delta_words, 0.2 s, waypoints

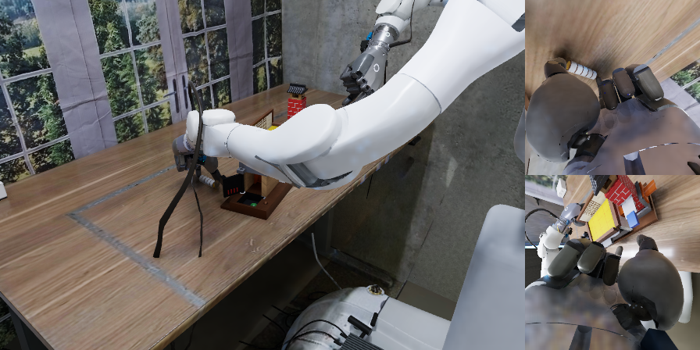R 223 365 1088, -66 70 28, 37 -1 93, 34, tips -71 -138 230, -68 -182 230, -38 -144 129, -10 -143 128, 2 -156 117. L -155 534 955, 1 100 -1, -72 1 69, 66, tips -73 125 224, -73 205 225, -30 148 125, -9 148 127, 6 160 114. Camera 550, 0 48 88, 100 0 0

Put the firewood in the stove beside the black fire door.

R right 2 up 2 away 1 tipaway 0 open 2t500499500i500501500m500500500 L right 2 down 3 away 2 tipaway 0 close 27t503507500i503494500
